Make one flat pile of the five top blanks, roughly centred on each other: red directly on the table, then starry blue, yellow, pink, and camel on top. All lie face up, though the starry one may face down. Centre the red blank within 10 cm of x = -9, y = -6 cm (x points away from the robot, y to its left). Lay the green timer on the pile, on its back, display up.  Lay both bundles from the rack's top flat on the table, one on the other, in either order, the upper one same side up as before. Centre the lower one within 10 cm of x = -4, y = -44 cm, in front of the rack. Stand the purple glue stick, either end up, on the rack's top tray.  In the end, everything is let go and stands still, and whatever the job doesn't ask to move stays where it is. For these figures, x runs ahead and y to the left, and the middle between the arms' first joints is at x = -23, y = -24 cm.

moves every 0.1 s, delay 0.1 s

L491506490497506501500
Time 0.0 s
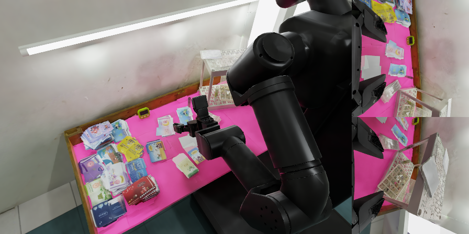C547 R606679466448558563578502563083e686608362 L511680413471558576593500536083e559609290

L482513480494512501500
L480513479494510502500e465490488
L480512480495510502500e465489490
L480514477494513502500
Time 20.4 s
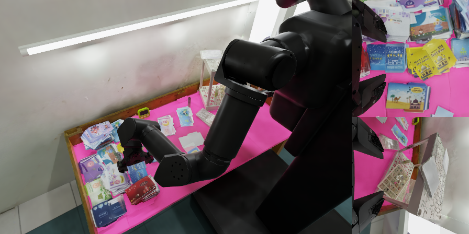C547 R606679466448558563578502563083e686608362 L455728380494599516592499538083e514631326

L506506504
L506506504
L505506503
L504505502
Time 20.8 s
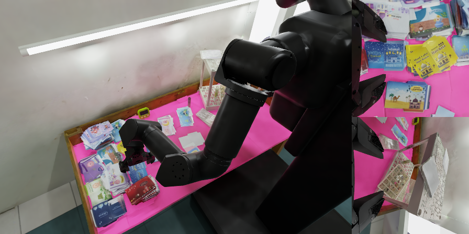C547 R606679466448558563578502563083e686608362 L457730381494598516592499538083e515632327

L502505501
L501507501
L501505500
L501503500
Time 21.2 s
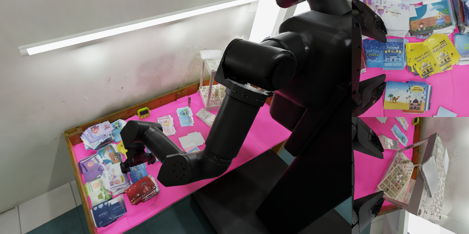C547 R606679466448558563578502563083e686608362 L457732381494598516592499538083e515632327

L500503501
L498502500
L496501499
L494500498
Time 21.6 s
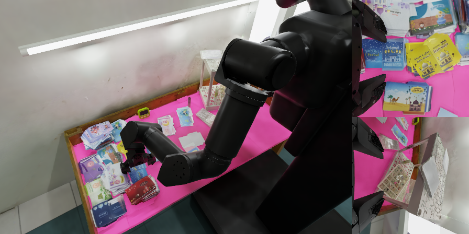C547 R606679466448558563578502563083e686608362 L457733381494598516592499538083e515632328

L494500497
L494500497
L494500497
L495500498
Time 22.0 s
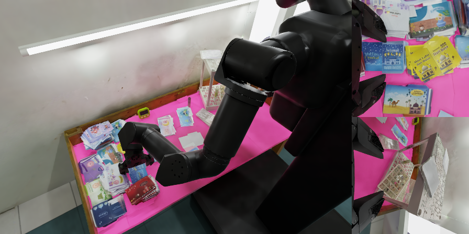C547 R606679466448558563578502563083e686608362 L455733380495598517593499538083e514632328

L497500499
L501500500
L503500501
L503500501
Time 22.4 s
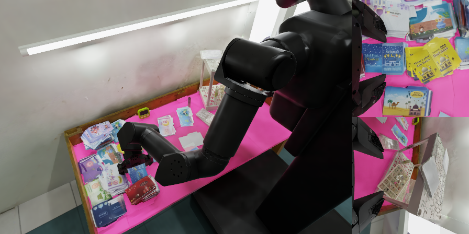C547 R606679466448558563578502563083e686608362 L454733380494598516593499538083e514632328

L503500501
hold
hold
hold
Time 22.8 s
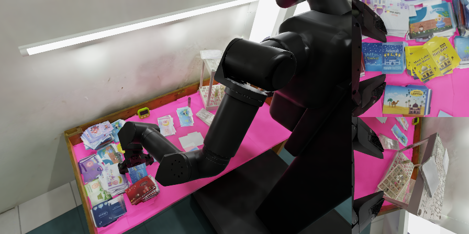C547 R606679466448558563578502563083e686608362 L455732380494598516592499538083e514632328

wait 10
L499499499
hold
hold
hold
hold
hold
hold
hold
hold
hold
L500499500
hold
hold
hold
hold
L500500500500500500483
L500500500500500501483
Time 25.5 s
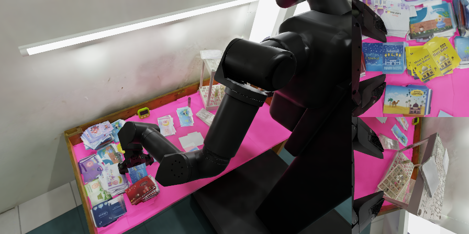C547 R606679466448558563578502563083e686608362 L455732380494598516592499538082e514632328

L500500500500500501486
L503501501500500500491
L505502501500500499495
L505502501
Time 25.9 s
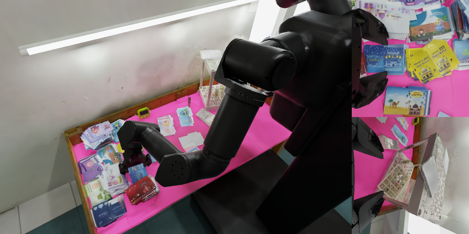C547 R606679466448558563578502563083e686608362 L454731379493598516592500538070e514632327

L505503502
L505502501501500499506
L505502501
L506496502
L506490502
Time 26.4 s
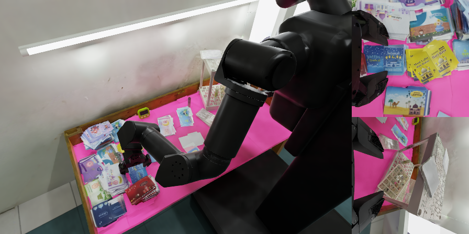C547 R606679466448558563578502563083e686608362 L454730379493598517592500539068e514632327

L502492501
L499497500
L500500500499500500514
hold
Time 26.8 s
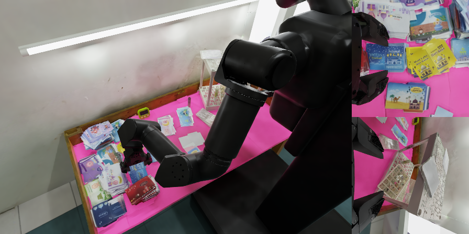C547 R606679466448558563578502563083e686608362 L455728380494598516592499539068e514631326

L499499501500501500496
L499500499500501500491
L500501499500500500490
L501501499500500500495
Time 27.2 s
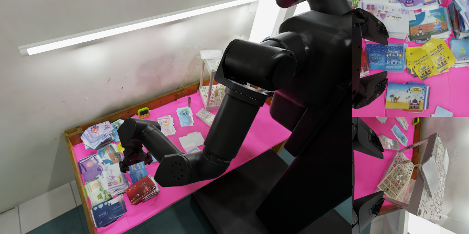C547 R606679466448558563578502563083e686608362 L455728380494598517593499538069e514631326

hold
hold
hold
hold
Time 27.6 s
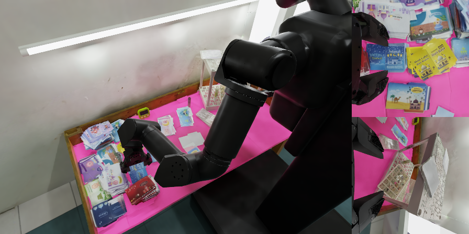C547 R606679466448558563578502563083e686608362 L455728380494598516593499538066e514631326

L500499501500500500517
L500500500500500500517
L500500500500500500514
L500500500500500500506
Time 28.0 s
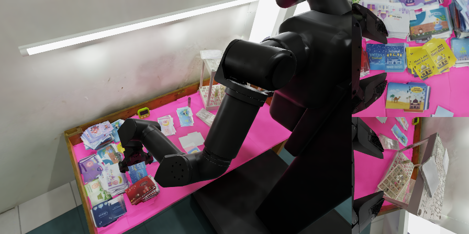C547 R606679466448558563578502563083e686608362 L455728380494598517593499538082e514631326

hold
hold
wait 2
L500503500
L500506500
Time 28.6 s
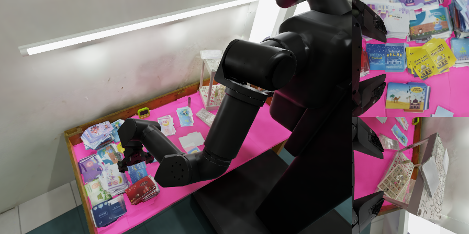C547 R606679466448558563578502563083e686608362 L455728380494598517593499538083e514631326

L500507501
L500504501
L500504501
L500506501
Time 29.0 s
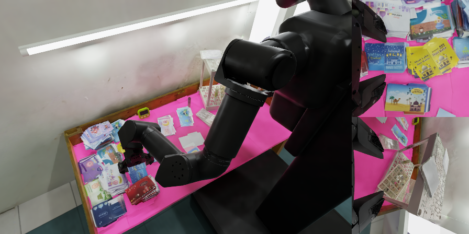C547 R606679466448558563578502563083e686608362 L455730380494598517592499538083e514631326

L500505501
L500503501
L500502501
hold
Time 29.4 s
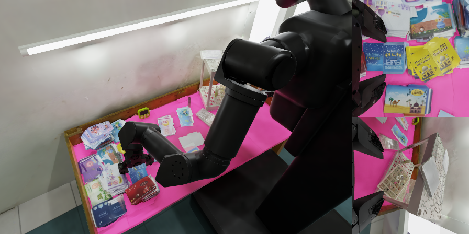C547 R606679466448558563578502563083e686608362 L455732380494598517592499538083e514632327

hold
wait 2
L499501501
L499502500
hold
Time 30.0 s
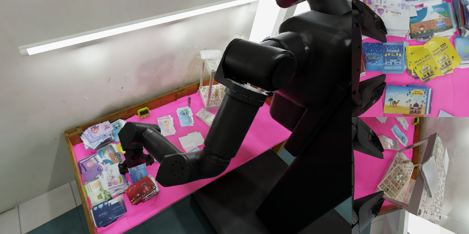C547 R606679466448558563578502563083e686608362 L455732380494598517593499538083e514632327

hold
hold
hold
L500500501500500500483
L500500501500500500483
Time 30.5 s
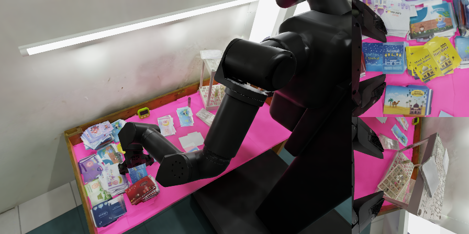C547 R606679466448558563578502563083e686608362 L455732380494598517593499538082e514632327

L500500500500500500486
L503500500500500500490
L505501501500500500493
L505502501500500499493
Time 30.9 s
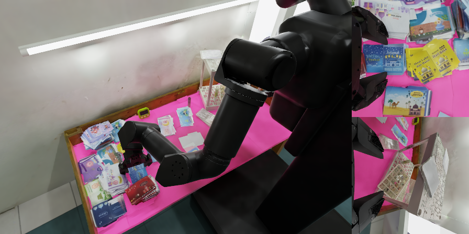C547 R606679466448558563578502563083e686608362 L454731380492598516592501538072e514632327

L506503501501500498495
L506503501501500498495
L506503501500501498495
L506502501500501499505
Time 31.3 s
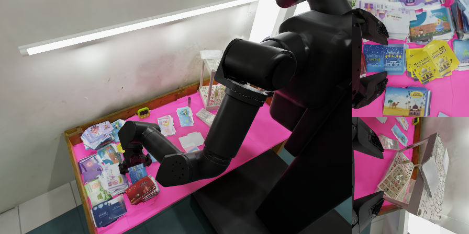C547 R606679466448558563578502563083e686608362 L454731379492598516592501539071e514632327

L506502501
L506496502
L506489502
L503491500
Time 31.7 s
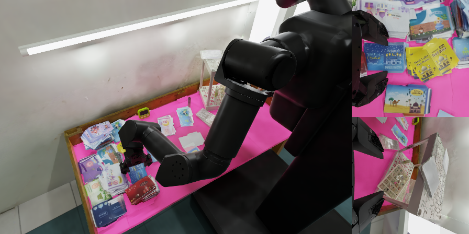C547 R606679466448558563578502563083e686608362 L455730380493598516593500538068e514632327

L498496499
L499499498500500499514
hold
L498499499500500500496
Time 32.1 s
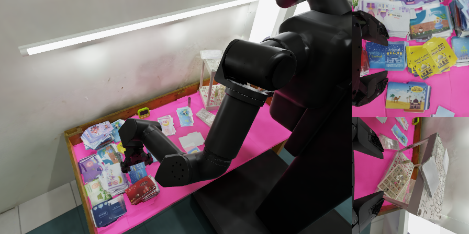C547 R606679466448558563578502563083e686608362 L456728380494599516593500538075e514631326

L499499500500500500491
L499500500500500500490
L499500500500500500495
hold
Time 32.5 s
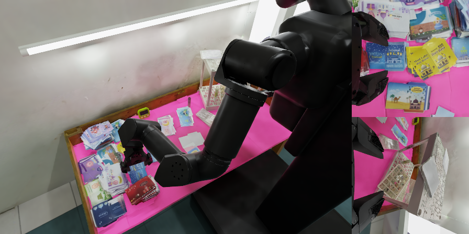C547 R606679466448558563578502563083e686608362 L455728380494598516593500538066e514631326

hold
hold
L500500500500500500517
L500500500500500500517
L500500500500500500514
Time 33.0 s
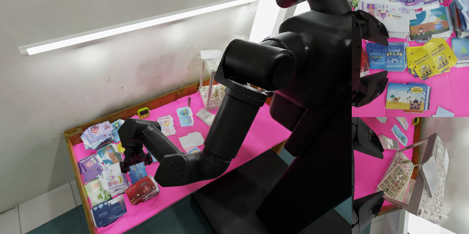C547 R606679466448558563578502563083e686608362 L455728380494599516593500538077e514631326

L500500500500500500506
hold
hold
hold
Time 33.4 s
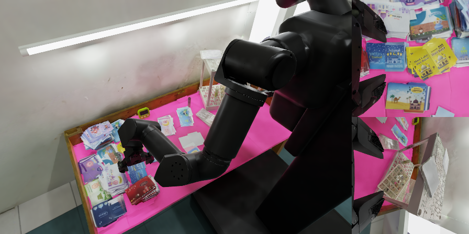C547 R606679466448558563578502563083e686608362 L455728380494599516593500538083e514631326

hold
L500503500
L499505500
L499507500
L500505500
L501506500
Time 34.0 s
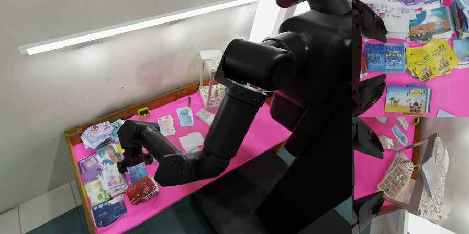C547 R606679466448558563578502563083e686608362 L454730379494599516593500538083e514631327

L501507501
L502505501
L502503501
L502503501
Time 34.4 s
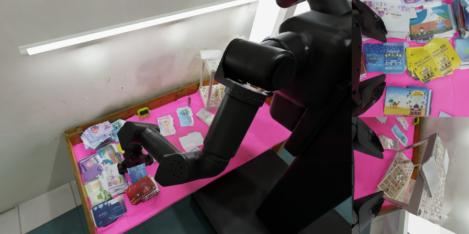C547 R606679466448558563578502563083e686608362 L454732379494599516593500538083e514631327

L502503501
L502502501
hold
hold
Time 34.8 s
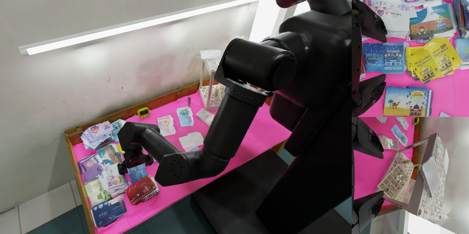C547 R606679466448558563578502563083e686608362 L454732380494599516593500538083e514632328

hold
hold
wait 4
L500501500500499500483
L500501500500499500483
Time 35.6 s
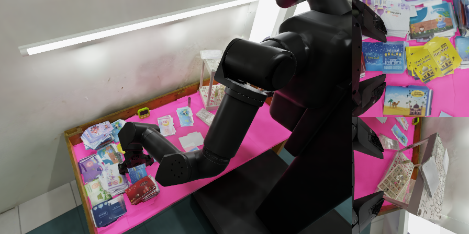C547 R606679466448558563578502563083e686608362 L455733380494598516593500538082e514632328

L500500500500500500485
L504501501501501499490
L504502501501501499491
L504502501500500499491
